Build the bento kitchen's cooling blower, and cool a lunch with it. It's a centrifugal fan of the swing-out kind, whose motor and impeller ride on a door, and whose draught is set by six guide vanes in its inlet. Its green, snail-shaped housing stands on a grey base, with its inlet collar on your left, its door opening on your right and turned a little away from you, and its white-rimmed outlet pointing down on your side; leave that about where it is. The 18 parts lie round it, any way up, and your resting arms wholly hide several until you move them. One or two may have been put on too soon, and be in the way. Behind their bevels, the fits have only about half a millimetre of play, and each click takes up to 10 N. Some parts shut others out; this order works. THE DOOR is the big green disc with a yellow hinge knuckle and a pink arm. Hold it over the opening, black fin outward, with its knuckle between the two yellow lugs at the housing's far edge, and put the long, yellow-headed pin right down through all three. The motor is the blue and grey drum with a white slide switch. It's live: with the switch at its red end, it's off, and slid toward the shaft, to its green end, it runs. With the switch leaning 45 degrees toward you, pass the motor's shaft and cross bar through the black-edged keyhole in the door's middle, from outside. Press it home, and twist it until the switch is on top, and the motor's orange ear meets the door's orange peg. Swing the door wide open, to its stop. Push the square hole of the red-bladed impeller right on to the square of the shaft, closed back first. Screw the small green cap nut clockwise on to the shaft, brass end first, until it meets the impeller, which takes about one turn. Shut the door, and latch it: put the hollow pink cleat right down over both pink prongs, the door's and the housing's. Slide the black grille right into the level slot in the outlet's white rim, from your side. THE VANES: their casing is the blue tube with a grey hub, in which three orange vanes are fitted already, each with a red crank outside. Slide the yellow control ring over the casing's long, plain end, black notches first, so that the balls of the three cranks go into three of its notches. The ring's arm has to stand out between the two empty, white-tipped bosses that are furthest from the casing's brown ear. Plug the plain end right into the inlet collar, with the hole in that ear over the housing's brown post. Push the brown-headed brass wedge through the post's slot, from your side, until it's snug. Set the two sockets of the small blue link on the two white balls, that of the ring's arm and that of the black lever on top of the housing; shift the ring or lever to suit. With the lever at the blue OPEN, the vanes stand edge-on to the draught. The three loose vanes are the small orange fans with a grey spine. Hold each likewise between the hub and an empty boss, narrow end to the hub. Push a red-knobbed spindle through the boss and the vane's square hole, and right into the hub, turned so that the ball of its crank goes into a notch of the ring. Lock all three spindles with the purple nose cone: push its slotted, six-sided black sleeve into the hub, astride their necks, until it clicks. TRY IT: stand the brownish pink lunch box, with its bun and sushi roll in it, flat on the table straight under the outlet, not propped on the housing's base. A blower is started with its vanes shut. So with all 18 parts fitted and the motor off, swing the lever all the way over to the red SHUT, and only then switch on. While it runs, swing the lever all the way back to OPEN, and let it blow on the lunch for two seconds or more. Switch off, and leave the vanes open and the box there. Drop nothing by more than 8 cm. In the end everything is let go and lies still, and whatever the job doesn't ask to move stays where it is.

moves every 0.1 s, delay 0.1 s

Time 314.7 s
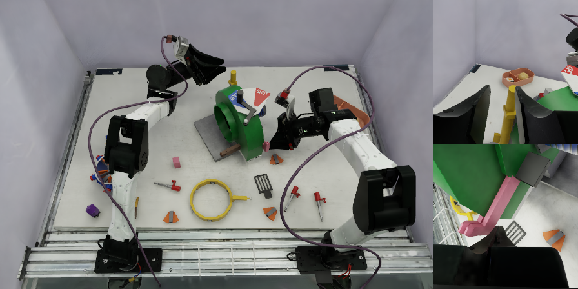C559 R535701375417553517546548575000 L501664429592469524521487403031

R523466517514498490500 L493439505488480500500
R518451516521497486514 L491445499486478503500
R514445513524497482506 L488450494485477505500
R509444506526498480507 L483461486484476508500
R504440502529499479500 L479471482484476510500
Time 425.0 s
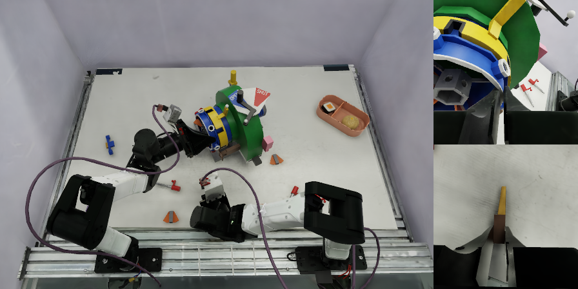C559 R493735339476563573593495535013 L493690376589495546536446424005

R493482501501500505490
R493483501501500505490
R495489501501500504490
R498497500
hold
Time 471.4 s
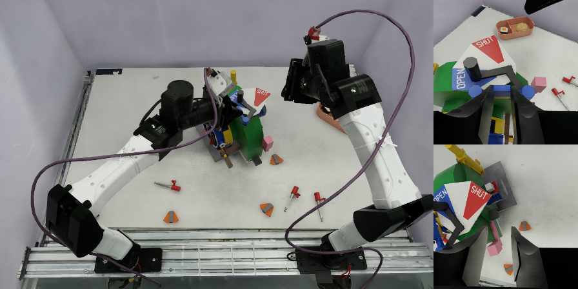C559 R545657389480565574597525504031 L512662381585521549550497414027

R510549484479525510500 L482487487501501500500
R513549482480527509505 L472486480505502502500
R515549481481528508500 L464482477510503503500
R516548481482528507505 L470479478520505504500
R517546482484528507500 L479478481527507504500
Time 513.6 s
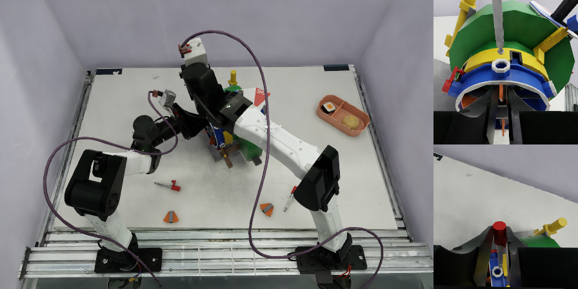C559 R483660409477527594595487527016 L490690393586489550538450423011

R498502501
R499504500
R499504501
R499504501
R499504501
R499504501
R500504501
R500503501
R499503501
R499503501
R500503501
R500503501
R500503501
R500503501
R500502501
hold
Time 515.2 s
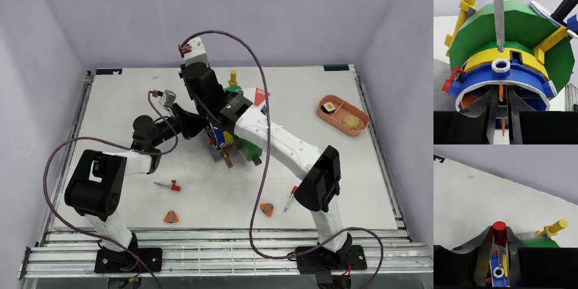C559 R482660409476526594595488528016 L490690393586489550538450423011

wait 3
R500500498501501502490
R500500497501503503490
R501501497501502502490
R501503497501502502490
R502504497
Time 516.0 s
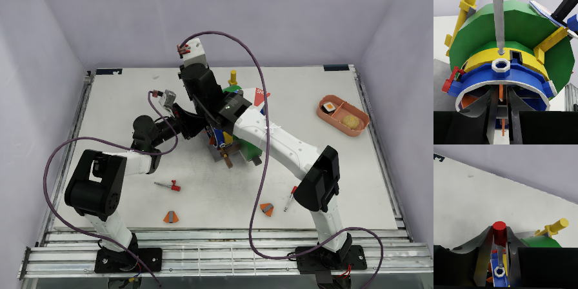C559 R482660409477526594595487527016 L490690393586489550538450423011

R504504498
R504500498501502503490
R504494498502502503490
R504493497502502503490
R504493497502502503490
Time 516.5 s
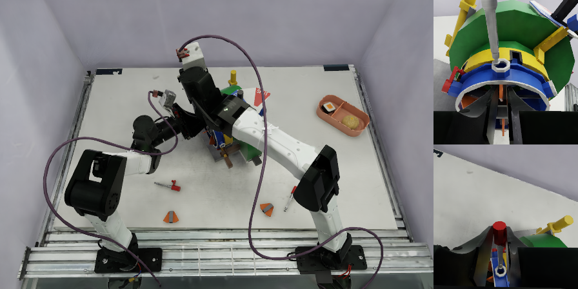C559 R482663409477528593595486527016 L490690393586489550538450423011

R504493498502502503490
R504493498501501503490
R503494498
R503494498
R502494499
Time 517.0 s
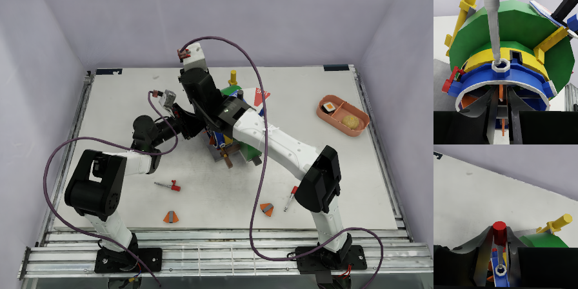C559 R482663408478527594596487526016 L490690393586489550538450423011

R501495499
R500497500
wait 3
R499501500
R499502500
R500503500
R500504500
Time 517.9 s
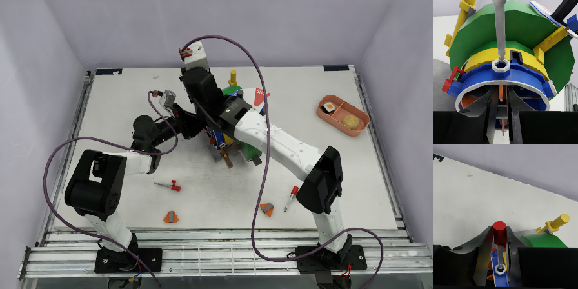C559 R483662408478526594596489526016 L490690393586489550538450423011

R500505499
R500505498500501500490
R501504497
R502504497
R503505496
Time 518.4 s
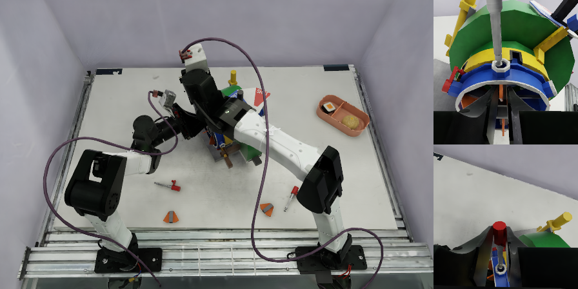C559 R483664408478526594596488526016 L490690393586489550538450423011

R503506496
R503504497
R502502499
hold
hold
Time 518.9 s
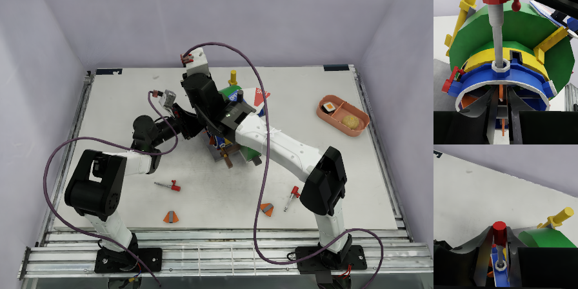C559 R483665407478526594596488526016 L490690393586489550538450423011

hold
hold
hold
hold
hold
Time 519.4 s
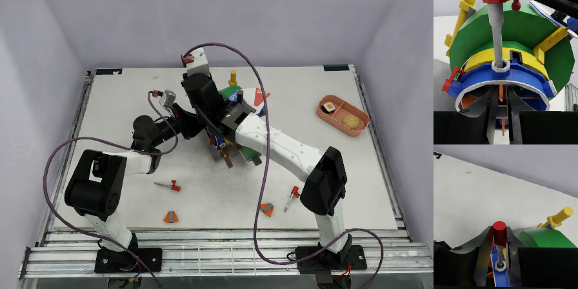C559 R484665407479526594596489525016 L490690393586489550538450423011

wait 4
R500500499
R499500499500499500490
R500500498
R500501498
R500501498
R499501498
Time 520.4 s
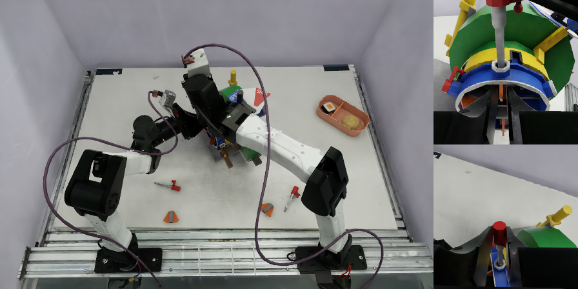C559 R484665406479526594596489525016 L490690393586489550538450423011

R499502499
R499503499
R500503499
R500503498
R500501499
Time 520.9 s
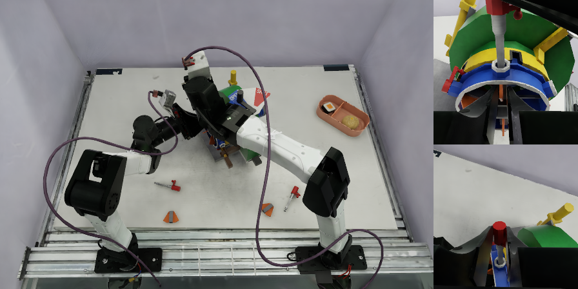C559 R484667406478526594596488525016 L490690393586489550538450423011

hold
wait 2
R499502498
R499504498500498500490
R500506497
R500508496
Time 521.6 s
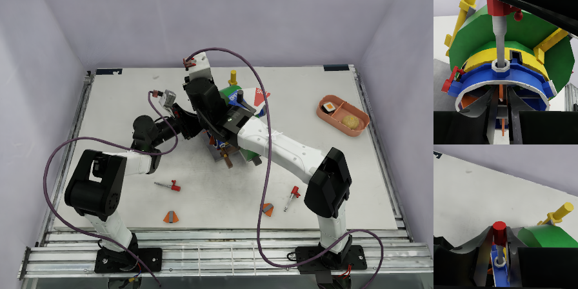C559 R484667405478524594596490525016 L490690393586489550538450423011

R500509496
R499511496498498498490
R499512496498498497490
R499514495497498497490
R500515495497498496490
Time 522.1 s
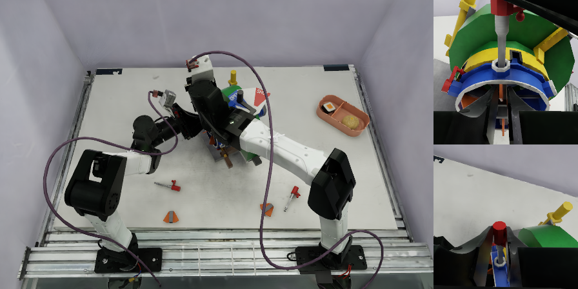C559 R485666405477522595597492525016 L490690393586489550538450422011

R500517494496498495490
R499517495496498495490
R499517495496498495490
R499517495496498494490
R499517495496498494490
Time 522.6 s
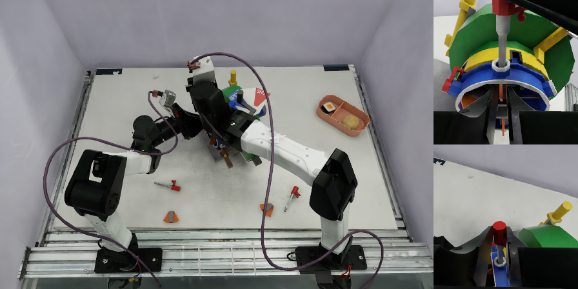C559 R485666405477521595597493525016 L490690393586489550538450422011

R499518495495498494490
R499517495495498494490
R499517495495498494490
R499517495496498494490
R499516496496498495490
R498515496496499495490
R499507499498499498490
R499497503
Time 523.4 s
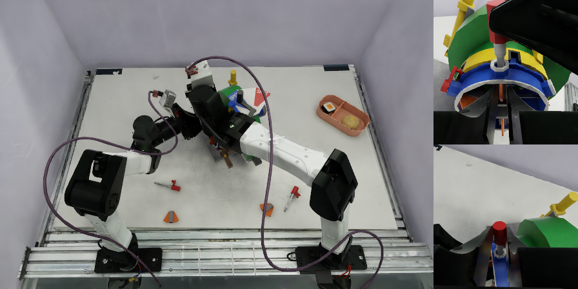C559 R485671403477526594596488527016 L490690393586489549538450422011

R499497503
R499497503
R498497503
R499497503
R499497503
R499497503
R499497503
R499497502
R499497502
R499497502
R498497502
R498497501
R498497501
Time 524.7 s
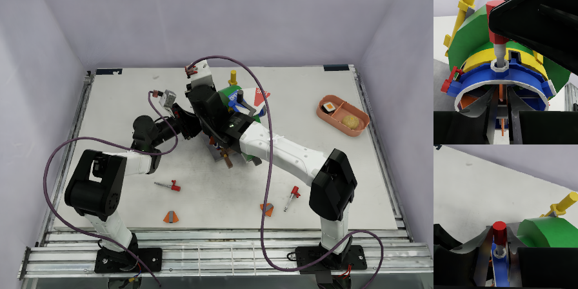C559 R485671403477527594596488527016 L490690393586489549538450422011

R499496501
R499496501
R499499500
R500501499500501501490
R500503498
R501505497
R502507497
R502508496
R502509496
R502510495
R503511494498500500490
R503513493
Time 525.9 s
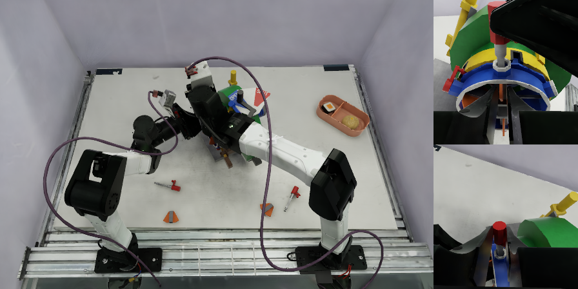C559 R485671403477526594596488526016 L490690393586490550539449423011

R503512493
R503512493
R503512494
R503512494
R503512494
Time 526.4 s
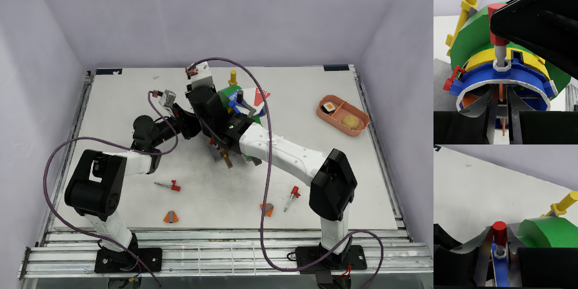C559 R485672403477526594596489526016 L490690394586490550539449423011

R503510494
R502505496
R501503497
R501503498
R501503498
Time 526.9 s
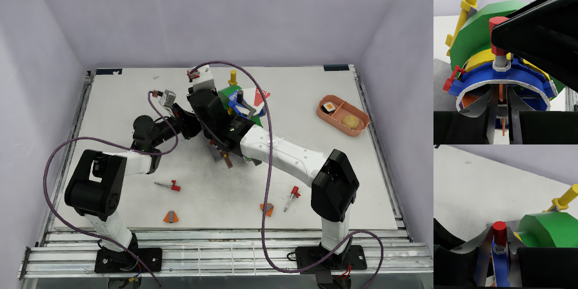C559 R486674402478526594596490526016 L490690393586490550539449423011

R501503498
R501502498
R501502498
R501502499
R501502499
hold
R500498501
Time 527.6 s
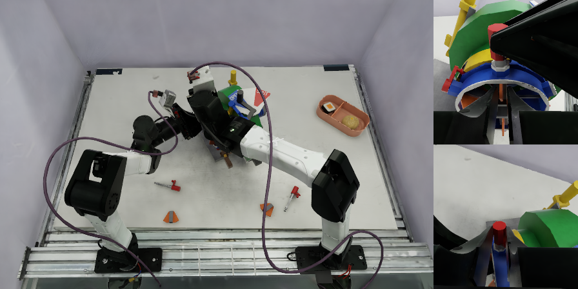C559 R486675401478528593596489526016 L490690393586489550538450422011

R500498500
R500498500
R500498500
R500498500
R500498500
R500498500
R500498500
R500498500
hold
R500499500
R500500499
R500501498
R500502498501500501490
R500503497
R500504497
R500504497
R500504498
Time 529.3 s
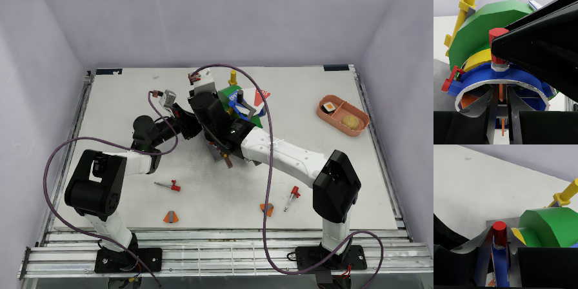C559 R487676401477527593596489526016 L490690393586489549538450422011

R499503499
hold
hold
hold
R499500500500500501514 L500500500500500500514
R499500500500500501510 L500500500500500500507
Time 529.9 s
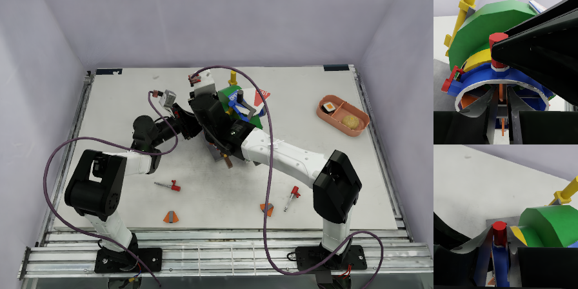C559 R487677400477528593596489527016 L490690393586489549538450422012

R499500500500500501509 L500500500500500500506
R502497502
R504496505
R503497504
R502497503
R502498502500500500500
R503499501 L500500499
R501492506499500499500 L491500493500502500500
R499485510498500497500 L482500488
R495476511497499498500 L472501484498501500500
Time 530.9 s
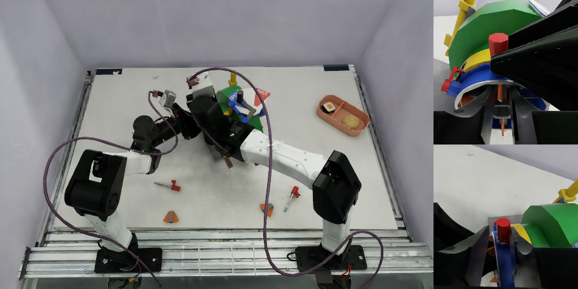C559 R486677399476529593595488528026 L489690392587490549538450422018

R491470511496498498500 L466500483498499499500
R493484492492493496500 L471498481493497498500
R496499475487489494500 L478499478488495497500
R498509465486488493500 L485500478486494497500
R503506456486487494505 L489501480484491496500
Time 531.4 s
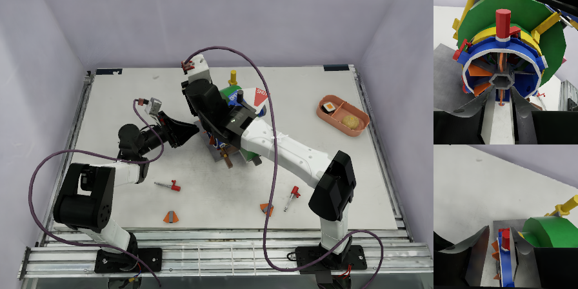C559 R483668399471534589593489535026 L480691385585492552540445427018

R507496451488487497505 L490506485482488496500
R510494449489487498500 L490510488480486497500
R516504452488488496505 L492510490479485497500
R518517455487489494500 L496510490480485497500
R520527456486490492500 L499512489480484496500
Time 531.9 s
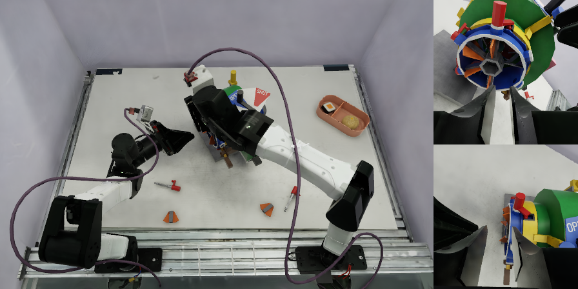C559 R486667382460547579586491550033 L476688378577498563546434441018

R522531458486491491500 L500513491479483496505
R523528459487492492500 L500513493479482496505
R525526461488493493500 L500510495480482496500
R527526463489494493507 L502509496480482496500
R528528465489494493507 L505508496480482495500
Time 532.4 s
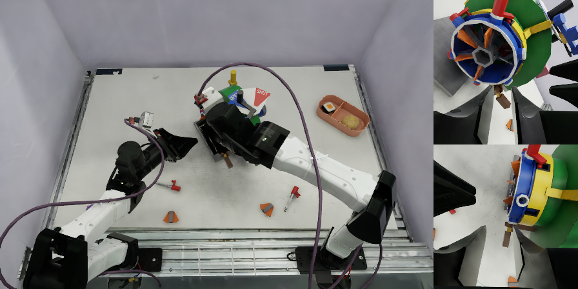C559 R496677368458562566580492559035 L478687373567506574550423461023

R528529467490495493505 L508505497481482495500
R519522477492496495500 L504501502486485496500
R520522478493497495500 L506494503488485495500
R521523478493498495500 L510491503489485494500
R528529474491498494500 L519489498487486492500
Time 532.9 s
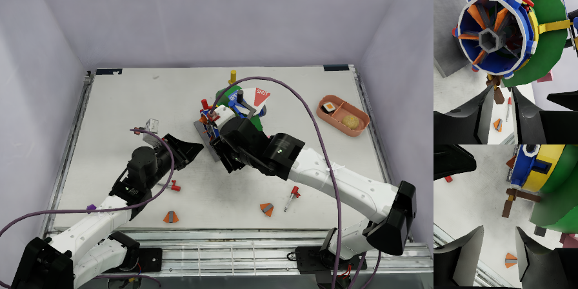C559 R505685358459571557577493564041 L482691369556520580552416484023

R521521480493498495500 L514488500491488493500
R521521481493499496507 L513493500490487494505
R522524480493499496507 L515499497488486495505
R528531476492499495505 L524502491486487495500
R522523482494500496500 L517499495490489496500
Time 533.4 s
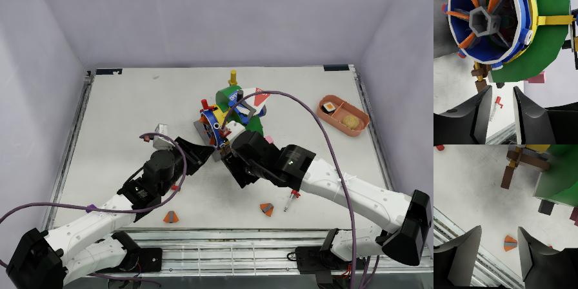C559 R514694349461577551575494566047 L491691364550528582548412500027

R522522484494501496500 L513502492491487497500
R523525484494501496500 L513506488490486499500
R529533481493502495500 L521508479489487499500
R522524486495502497500 L516504485492489499500
R521523488495503498506 L507502487495490500500
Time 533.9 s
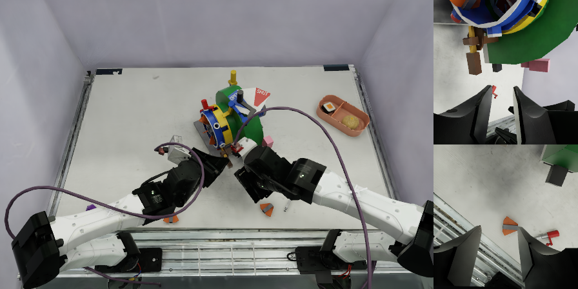C559 R523703342464582545574496567047 L501694356546538580547413515027

R521526487495503499506 L503498486498491500500
R527534484494504498500 L507494480500494500500
R525536485495504499500 L507492485500496499500
R519533490497505501500 L501492497501494499500
R513529494498505502500 L497493506501493499500
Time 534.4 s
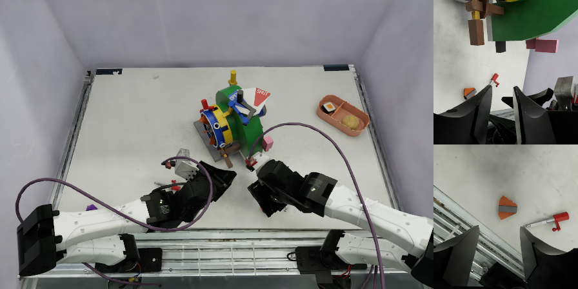C559 R534714335468585541576498565052 L504696347543542580548414519027

R509525496498504502500 L498492506501494499500
R505520500499503502500 L499492506501496499500
R502517502 L500492505501496499500
R500515504499502500500 L501493504
R499513504 L500497503
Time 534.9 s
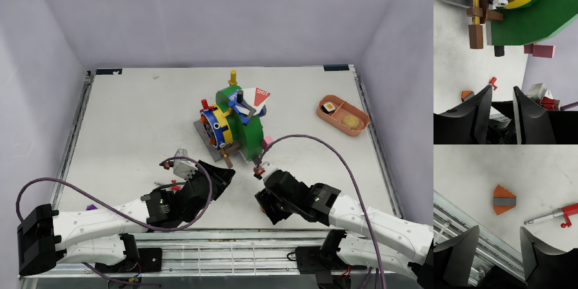C559 R538723332468586540578500562052 L504694348540541582546414521027

R499512504
R501513503
R502514502498502498500
R502513503498502498500
R501510503
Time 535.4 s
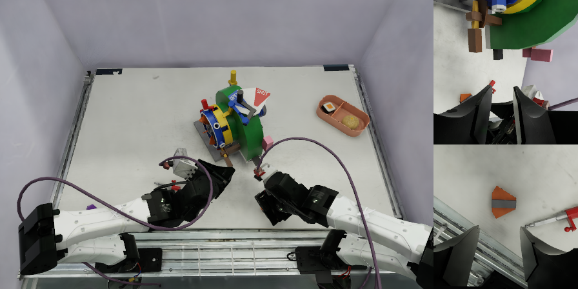C559 R538727333468586540579500561052 L503694349538541583545414522027

R501508503
R501506502
R501505502
R501505501
R501505501
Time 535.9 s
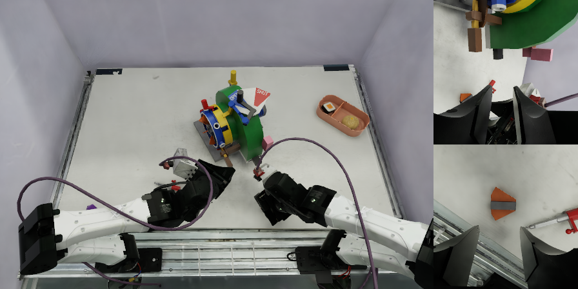C559 R538728333469586540579500561052 L503694349538541583545414521027

R501505501
R501503501
hold
hold
hold
